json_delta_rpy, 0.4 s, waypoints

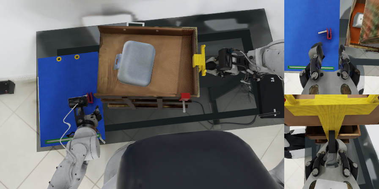R 432 -253 238, 13 83 -54, 99 -14 1, 17. L 342 237 101, 67 4 -74, 5 -100 0, 49. Camera 185 28 1056, 20 -2 -98, -11 -99 0

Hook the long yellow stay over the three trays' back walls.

{"right": {"position": {"x": 0.0, "y": 0.0, "z": -9.6}, "rotation": {"roll": 0.3, "pitch": -0.2, "yaw": -0.1}, "grip": 0.00}, "left": {"position": {"x": -0.4, "y": 0.0, "z": -0.2}, "rotation": {"roll": -0.5, "pitch": 0.4, "yaw": 0.2}, "grip": 0.42}}
